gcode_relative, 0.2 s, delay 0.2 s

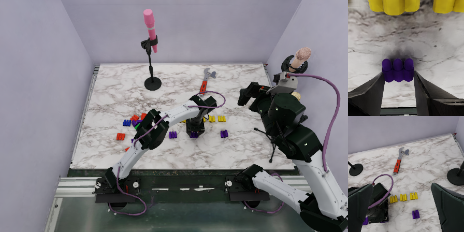R 242 -251 403, 99 -4 -15, -7 -98 -18, 87. L 258 -70 20, 8 1 -100, 1 -100 -1, 40. Camera -174 46 947, 51 -1 -86, -1 -100 0

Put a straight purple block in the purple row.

T2 G91 G1 X0.0 Y0.0 Z0.0 A0.0 B0.0 C0.0 S55.5
